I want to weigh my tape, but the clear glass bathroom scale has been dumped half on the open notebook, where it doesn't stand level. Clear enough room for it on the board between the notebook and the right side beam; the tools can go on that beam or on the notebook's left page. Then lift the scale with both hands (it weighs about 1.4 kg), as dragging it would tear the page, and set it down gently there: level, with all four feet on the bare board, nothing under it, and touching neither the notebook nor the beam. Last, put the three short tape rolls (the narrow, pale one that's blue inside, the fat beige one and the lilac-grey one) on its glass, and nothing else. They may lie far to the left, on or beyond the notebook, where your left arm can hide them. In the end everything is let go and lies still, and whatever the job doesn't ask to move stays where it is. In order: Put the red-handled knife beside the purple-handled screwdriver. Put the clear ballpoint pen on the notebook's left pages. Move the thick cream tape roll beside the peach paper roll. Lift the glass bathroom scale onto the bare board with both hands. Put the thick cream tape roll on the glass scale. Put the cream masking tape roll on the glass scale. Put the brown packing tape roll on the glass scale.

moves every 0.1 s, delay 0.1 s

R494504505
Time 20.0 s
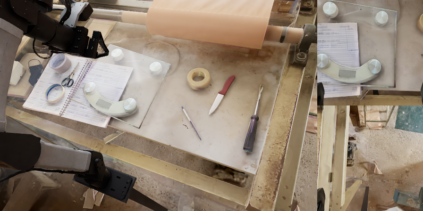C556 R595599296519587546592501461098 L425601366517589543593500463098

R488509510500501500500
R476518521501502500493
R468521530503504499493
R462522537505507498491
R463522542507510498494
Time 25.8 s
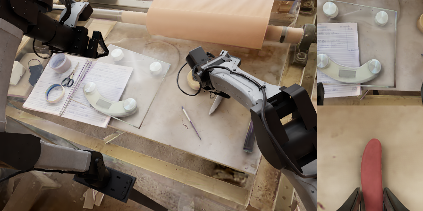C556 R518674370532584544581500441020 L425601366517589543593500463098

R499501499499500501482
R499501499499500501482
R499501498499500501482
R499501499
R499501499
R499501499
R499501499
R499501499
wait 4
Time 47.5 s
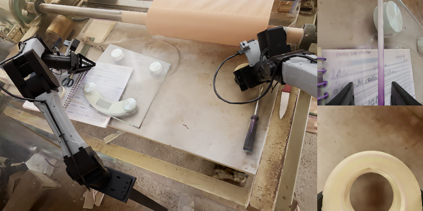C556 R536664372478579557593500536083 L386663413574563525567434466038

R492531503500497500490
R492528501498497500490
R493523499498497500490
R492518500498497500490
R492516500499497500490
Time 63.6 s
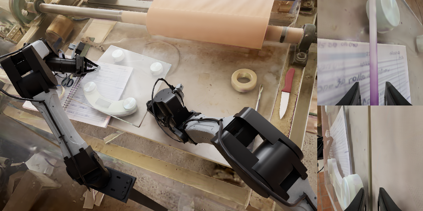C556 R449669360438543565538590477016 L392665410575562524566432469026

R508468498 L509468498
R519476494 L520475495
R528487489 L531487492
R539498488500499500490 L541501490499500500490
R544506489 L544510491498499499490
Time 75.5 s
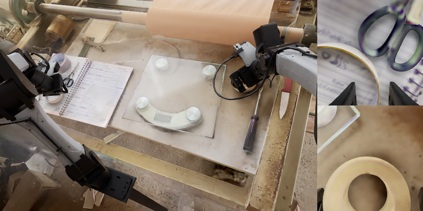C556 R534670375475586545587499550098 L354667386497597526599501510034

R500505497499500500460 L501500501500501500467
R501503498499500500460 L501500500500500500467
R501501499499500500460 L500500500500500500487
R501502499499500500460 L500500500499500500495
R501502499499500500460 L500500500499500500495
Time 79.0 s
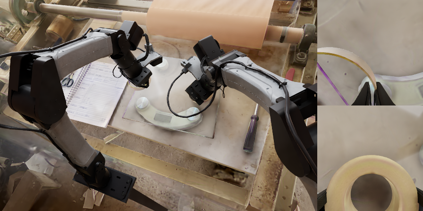C556 R495666365467587536574500567083 L452659372513599508565498424006

R502499504 L526514509504509498495
R502500504502500500517 L513517509504507498495
R502500503502500500517 L507518509504505498495
R502500501501500500515 L502516507504503498495
R500498502 L500515504503502498495
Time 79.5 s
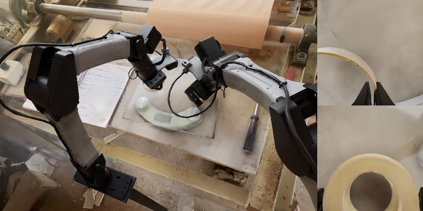C556 R496667365467587537575500567098 L459665373514599508559499419006

R498494502 L499510503
R497494502 L500505504
R498494502 L500502503
R498495502 L499502502
R498495501 L498502501
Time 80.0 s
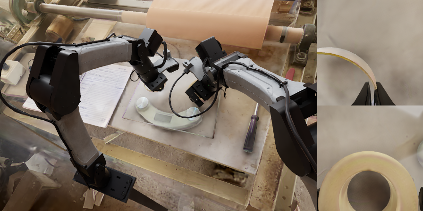C556 R496667365467587537575500567098 L459668374514599510558500418006

R498495501 L498502501
R498495502 L498501500501500499518
R499495502 L500499501501500499518
R499495502 L501498501501500499514
R500496501 L501497501
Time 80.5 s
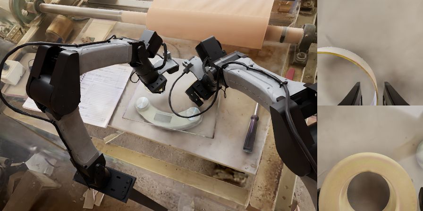C556 R496667366467587537575500567098 L459669374514598510557500418023

R500497500 L500497500
R500498500 L500498500
R500498500 L500498500
L500498500
L500498500
L500498500
L500498500
L500498500
L500498500
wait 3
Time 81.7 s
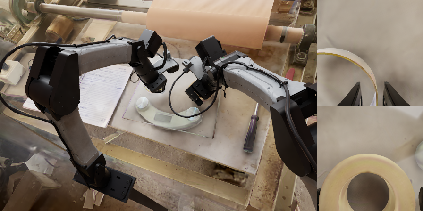C556 R496667366467587538575500567098 L459669374515598511557500418023

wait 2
R500492500 L500493500
R500485500 L500485500
R500471499 L500469500500498500500
R501459498 L500455502501496500500
R511450487 L498434504503490499500
R521443475 L494423503504485498500
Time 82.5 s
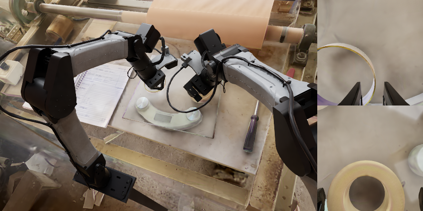C556 R496660367467586539575499567098 L460660374516598512558500419023

R535448459 L469433509503480499500
R547458450 L445449516502477500500
R549474448496500499500 L423478523500476501500
R543484453496499499500 L417496528500479502500
R529492463496497500500 L420504530502483501500
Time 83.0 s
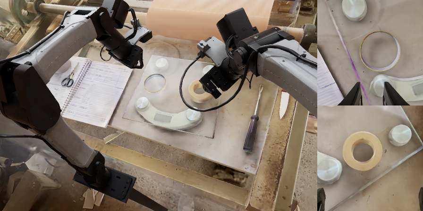C556 R510638353468585542576497565098 L443638381516596523577502437023

R519497470496496500500 L424507530503486500500
R509502480496497501500 L426508533504487499500
R503506486495497501500 L428508536505488499500
R500508489495498501500 L428511540505488499505
R499508491496498501500 L428510544505488498505
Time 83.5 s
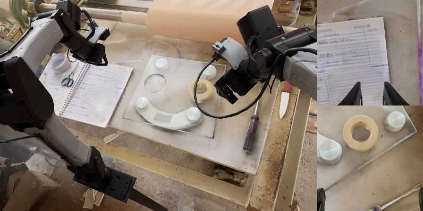C556 R517635346468585542575496566098 L410639391509595530591504459024

R499507492496498501500 L426507546507488498500
R499507492496498501500 L425506545507488498500
R500506493497499501500 L426506543507488498500
R500505495 L426507543506487498500
R501503497 L435508538505489498500
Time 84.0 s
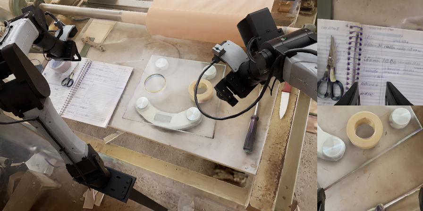C556 R517637344467586538574499567098 L375641408503592539598504482027

L443510533504490498500
R500497500 L460511522502493498500
R500498500 L472510516500495497500
R500498500 L486510509499497497500
L494510506499498497500
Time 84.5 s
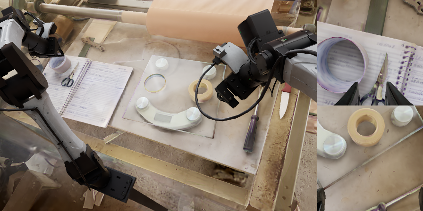C556 R517637344467586538574499567098 L358642416499590544600505492027

L498511502498499497500
L498511502498499498500
L498511502498499498500
L497511503498499498500
L497510503
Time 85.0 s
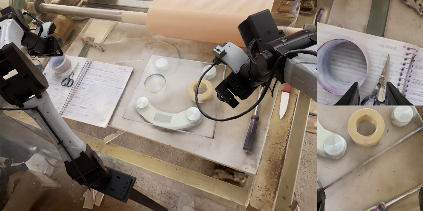C556 R517637344467586538574499567098 L358642417500590544600504492027

L497507502
L499502500
L499498500
L499497501
L500497501
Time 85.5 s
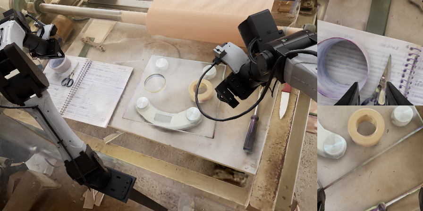C556 R517637344467586538574499567098 L357645417501591542600502493027

hold
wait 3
L499507503500500498500
L498514506499500497500
L497525510498500495500
L497534511497500494500
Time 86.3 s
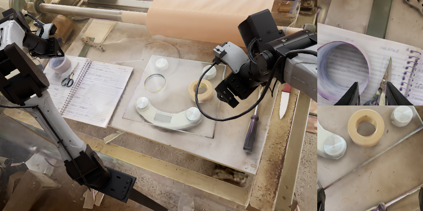C556 R517636344467586538574499567098 L357645419502590543600501493027

L500536509497500495500
L501531508499500497500
L501521508
L501518508
L502516505
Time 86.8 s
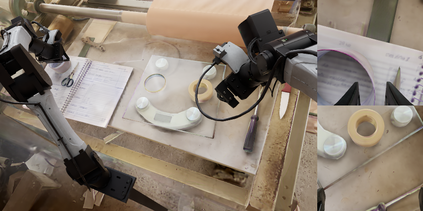C556 R517636344467586538574499567098 L356655422506591541600497493027

L503515503
L503513502
L504513501
L504513500
L504513500
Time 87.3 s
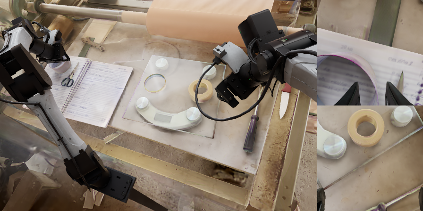C556 R517636344467586538574499567098 L355656423505590542600497493027

L503512500
L502508500
L501503500499500500473
L501500500500500500473
L500498500500500500490
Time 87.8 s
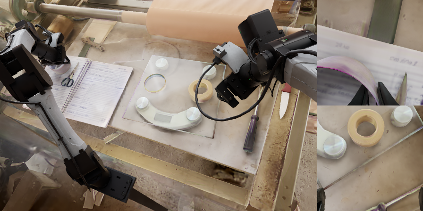C556 R517636344467586538574499567098 L356659422506591541600496493010

L500499500500500501491
L500499500500500501491
L500499500500500500491
L500489500
L500480500
L500466500500503501491
L500456500500506501491
L507453495499510501491
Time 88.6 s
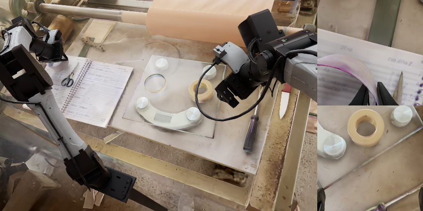C556 R517636344467586538574499567098 L355653423506591542600497493010

L516457488496513500491
L533471479494515499491
L546483476493515498491
L563494471493515498491
L570483474499515500491
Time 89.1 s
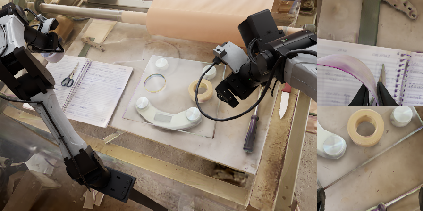C556 R517636344467586538574499567098 L362644420511592537598496481010

L572472478505515503491
L568467485510515504491
L570473485510515504491
L572482483508515503491
L574487481507515503491
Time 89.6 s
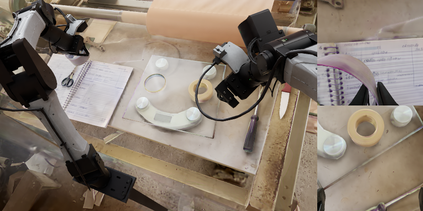C556 R517636344467586538574499567098 L397643408520593529591494458010

L574487481506514503491
L573485480507513503491
L572485480507512502491
L572486479506512502491
L571487479505511502491
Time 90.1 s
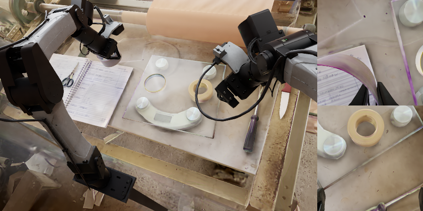C556 R517636344467586538574499567098 L427644399525593525580495440010

L572488479505511502491
L572489477504511501491
L571489477504510501491
L571489478504510501491
L571494480504510501491
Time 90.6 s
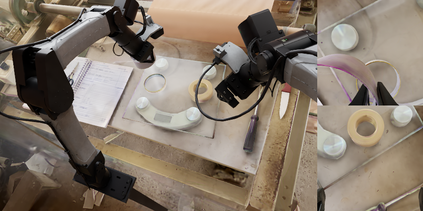C556 R517636344467586538574499567098 L459644388528594520565497424010

L571500484504509500491
L556516489503510501491
L542528494503511501491
L523531502503509501491
L510532507504508500491
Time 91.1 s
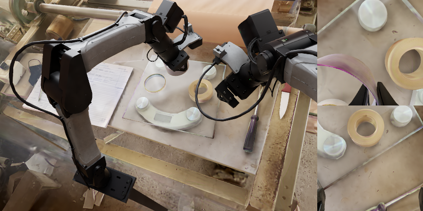C556 R517636344467586538574499567098 L486652379530594514550497413010

L503528506504507500491
L502524506504506499491
L503516507503504499491
L503512507503503498491
L502506506503502499491
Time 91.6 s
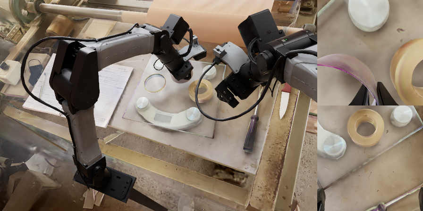C556 R517636344467586538574499567098 L486662379530594514545499411010

L501503504
L500500504
L500500503
L499500502
L499500502
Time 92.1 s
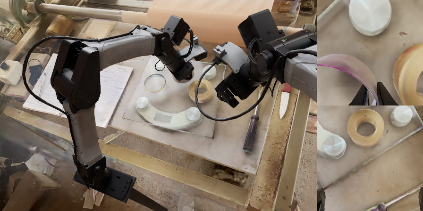C556 R517636344467586538574499567098 L487663380531594515545499411010

L498500501500501500518
L498501501500501500518
L498501501500500500515
hold
hold
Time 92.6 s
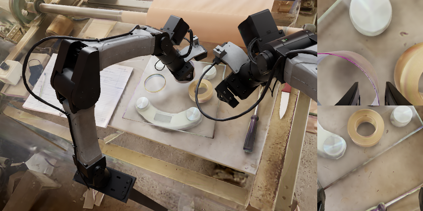C556 R517636344467586538574499567098 L487663380531594515544500410027

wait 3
L500494500
L500488500
L500476500
L501464500
L499445498
L494433494
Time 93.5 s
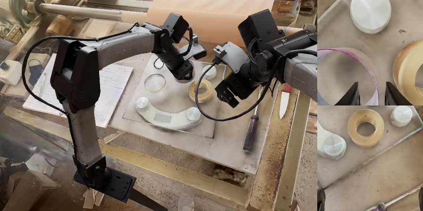C556 R517636344467586538574499567098 L486660380530594514544499410027

L485432483
L478432476
L478445476
L482458479
L489474486
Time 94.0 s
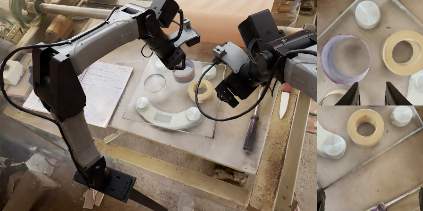C556 R517636344467586538574499567098 L482641376531594515544500410027

L493484490
L496486494
L498485496
L498485496
L498485497
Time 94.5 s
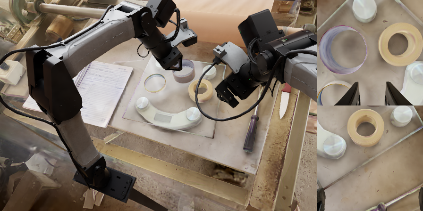C556 R517636344467586538574499567098 L480640374530595514544499410027

L499485498502500498500
L500486499502500498500
L501491500
L501496501
hold
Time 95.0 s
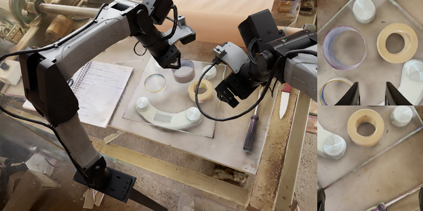C556 R517636344467586538574499567098 L479636373531594515544500410027

hold
hold
hold
hold
hold
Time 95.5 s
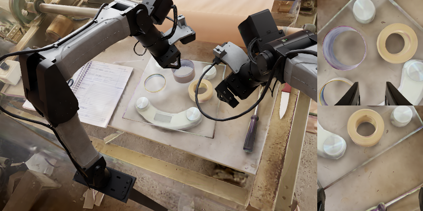C556 R517636344467586538574499567098 L479636373531594515544500410027

hold
hold
hold
hold
hold
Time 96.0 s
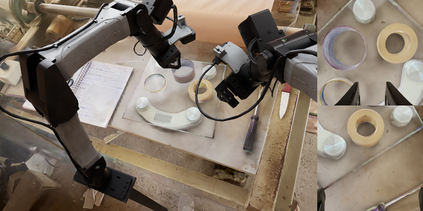C556 R517636344467586538574499567098 L479636373531594515544500410027

hold
hold
hold
hold
hold
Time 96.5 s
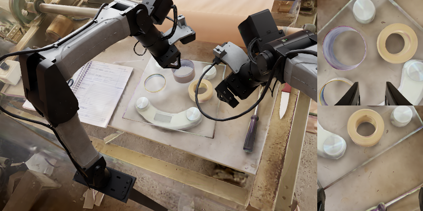C556 R517636344467586538574499567098 L479636373531594515544500410027

done
